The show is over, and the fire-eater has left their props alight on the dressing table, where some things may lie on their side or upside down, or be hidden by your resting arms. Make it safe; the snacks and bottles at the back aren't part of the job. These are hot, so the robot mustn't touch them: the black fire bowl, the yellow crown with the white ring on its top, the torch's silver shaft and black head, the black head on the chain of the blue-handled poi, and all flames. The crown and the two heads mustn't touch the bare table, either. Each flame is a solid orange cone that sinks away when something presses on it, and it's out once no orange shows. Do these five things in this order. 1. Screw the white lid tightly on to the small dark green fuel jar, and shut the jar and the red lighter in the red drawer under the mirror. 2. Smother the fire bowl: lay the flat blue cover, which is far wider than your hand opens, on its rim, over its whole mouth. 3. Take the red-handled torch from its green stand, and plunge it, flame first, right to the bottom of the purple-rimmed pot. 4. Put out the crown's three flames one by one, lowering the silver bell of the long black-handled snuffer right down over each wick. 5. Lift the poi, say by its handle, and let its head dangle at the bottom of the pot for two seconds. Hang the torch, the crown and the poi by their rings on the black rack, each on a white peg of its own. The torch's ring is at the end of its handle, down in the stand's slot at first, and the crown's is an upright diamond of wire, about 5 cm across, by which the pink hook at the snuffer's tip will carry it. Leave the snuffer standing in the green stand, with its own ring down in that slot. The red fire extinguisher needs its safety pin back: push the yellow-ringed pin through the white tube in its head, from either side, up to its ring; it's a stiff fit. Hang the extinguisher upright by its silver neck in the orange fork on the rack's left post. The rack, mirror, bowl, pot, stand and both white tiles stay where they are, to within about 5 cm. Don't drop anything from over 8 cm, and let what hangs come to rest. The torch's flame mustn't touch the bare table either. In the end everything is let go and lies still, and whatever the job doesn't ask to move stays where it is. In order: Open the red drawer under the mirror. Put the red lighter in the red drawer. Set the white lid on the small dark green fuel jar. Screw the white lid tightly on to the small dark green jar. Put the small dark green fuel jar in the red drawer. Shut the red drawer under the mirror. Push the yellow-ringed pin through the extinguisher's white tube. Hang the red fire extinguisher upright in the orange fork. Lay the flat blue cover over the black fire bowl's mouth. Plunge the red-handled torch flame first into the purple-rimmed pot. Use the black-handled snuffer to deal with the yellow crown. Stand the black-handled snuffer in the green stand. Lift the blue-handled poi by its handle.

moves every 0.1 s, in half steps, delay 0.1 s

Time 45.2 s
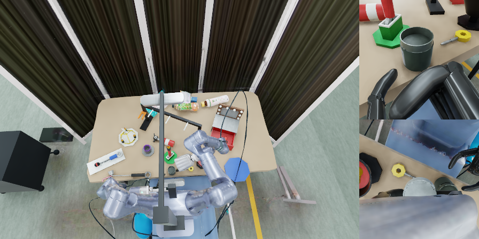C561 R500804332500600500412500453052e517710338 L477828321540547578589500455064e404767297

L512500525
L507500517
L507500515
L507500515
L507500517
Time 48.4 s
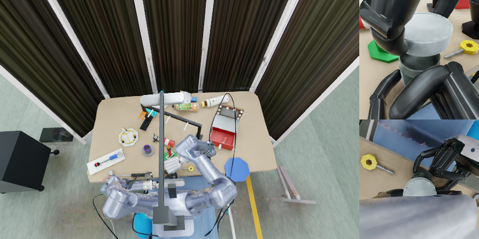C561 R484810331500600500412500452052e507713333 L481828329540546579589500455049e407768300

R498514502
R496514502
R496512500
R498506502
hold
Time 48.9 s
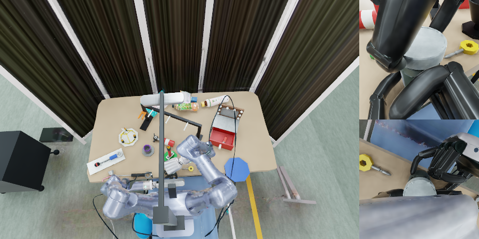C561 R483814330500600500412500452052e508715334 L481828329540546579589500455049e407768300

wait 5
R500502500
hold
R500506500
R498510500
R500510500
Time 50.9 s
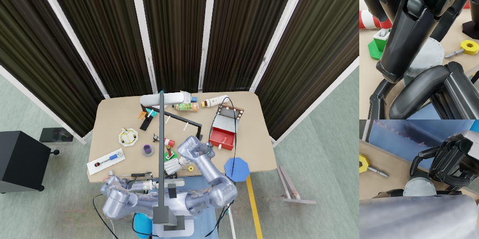C561 R483817330499600499412499452052e509718334 L481828329540546579589500455049e407768300

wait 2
R500500500500504500490
R500502500500510500490
R500502500500518498490
R500502500500524498490
R500502500500526500490
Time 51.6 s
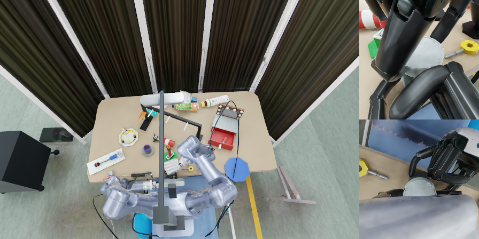C561 R483817330500600500407500463052e509718334 L481828329540546579589500455049e407768300

R500502500500526500490
R500500500500526500490
R500498500500526500490
R500500500500526500490
R498502500498526500490
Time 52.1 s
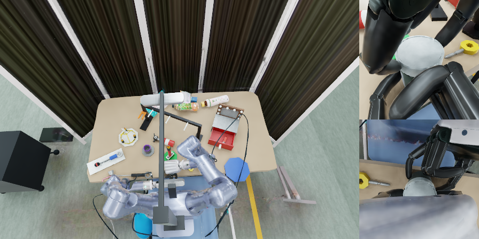C561 R483817330500600501401500485052e509718334 L481828329540546579589500455049e407768300

R498504500498528500490
R500506500500526500490
R498506500500526502490
R498504500500526502490
R500502500500526500490e512516505
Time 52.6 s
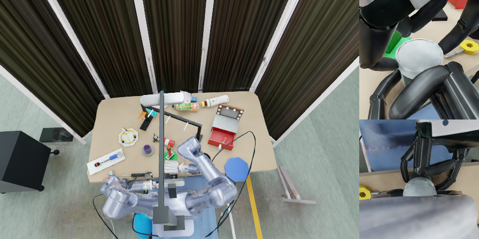C561 R483818330500600500400500506052e510721334 L481828329540546579589500455049e407768300

R500500500500526500490e512514505
R500500500498528502490
R498500500498528502490
R500500500500516500490
hold
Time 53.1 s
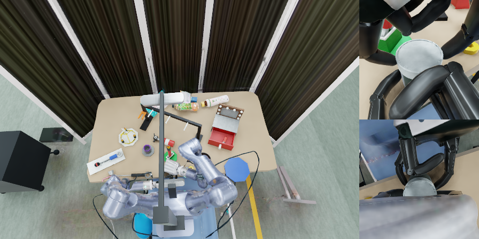C561 R482818330500600500404500527052e511725335 L481828329540546579589500455049e407768300

hold
R500502500
R500500500
hold
hold
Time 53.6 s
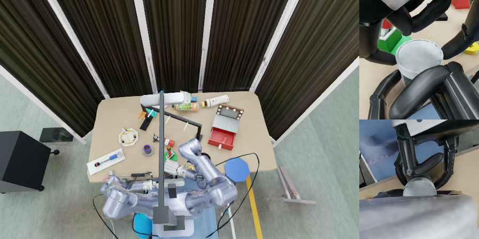C561 R482818330500600500404500529052e511726335 L481828329540546579589500455049e407768300

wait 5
R500500500500500500526
R500500500500500500526
R500500500500500500520
R500500500500500500506
hold
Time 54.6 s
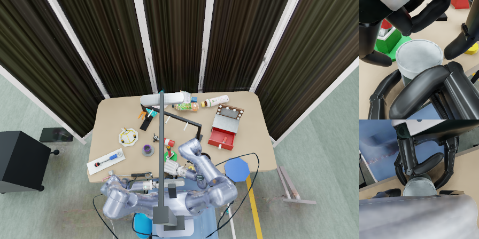C561 R483818330500600500404500529065e511725335 L481828329540546579589500455049e407768300

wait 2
R500500502500460500500
R500500502500420500500
R506498506504404498500
R506500500504402498500
R508500503504430498500
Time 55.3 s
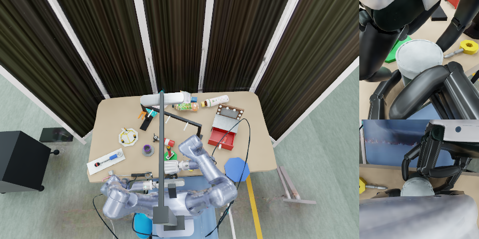C561 R482818330499600499403499477065e511718336 L481828329540546579589500455049e407768300

R510498505502460498500e508492505
R504498502500484500500e510494505
R502500504
hold
hold
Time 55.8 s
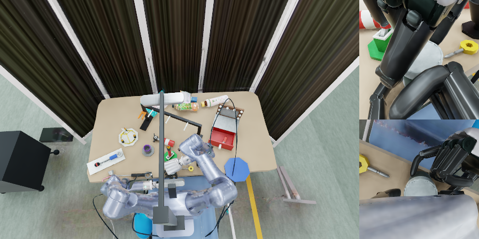C561 R483818331500600500412500453065e512717336 L481828329540546579589500455049e407768300

hold
R500500498500500500460
R500500498500500500460
R502500500500500498460
R502500500500500500460
R502500500500500500460
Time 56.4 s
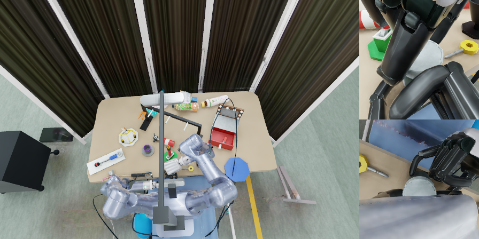C561 R483818331500600500412500453053e512717336 L481828329540546579589500455049e407768300

R502500498500504500490
R502500498500510498490
R502500500500518498490
R502502500500524498490
R502502498498526500490
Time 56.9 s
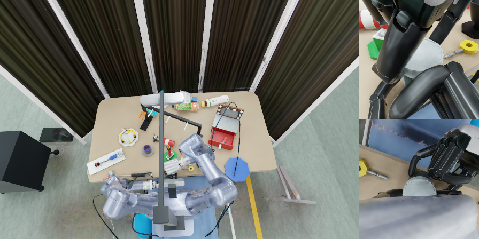C561 R483818331500600501408500461053e512717336 L481828329540546579589500455049e407768300

R502500498498526500490
R502500500500526500490
R502500500500526500490
R502500498498526500490
R502502498498526500490
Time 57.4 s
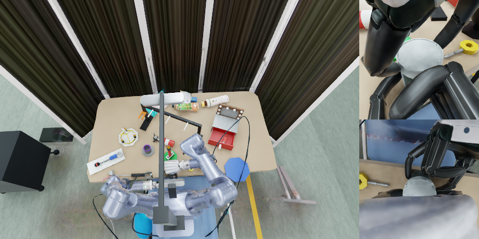C561 R483818331500600501402500483053e513717337 L481828329540546579589500455049e407768300

R502502498498526500490
R500500498498526500490
R500500498500526498490
R502500498500526500490
R502500498498526500490e510518503
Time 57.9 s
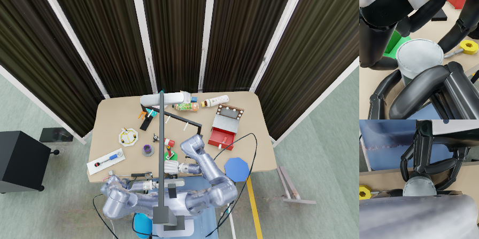C561 R483818330500600501400500505053e514720337 L481828329540546579589500455049e407768300

R500500498498528500490
R500500498498528500490
R500500498500526500490
R500500498500514500490
hold
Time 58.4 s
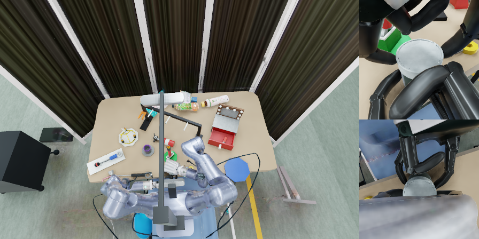C561 R483818330501600501404500527053e515725337 L481828329540546579589500455049e407768300

hold
hold
R502500498500502500525
R502500498500502500525
R500500498500500500519
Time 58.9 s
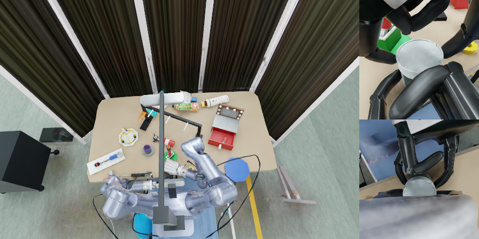C561 R483818330500600500404500528058e515725337 L481828329540546579589500455049e407768300

R500500502500500500506
hold
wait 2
R500500502500460500500
R500500500500420500500
R508500507504404498500
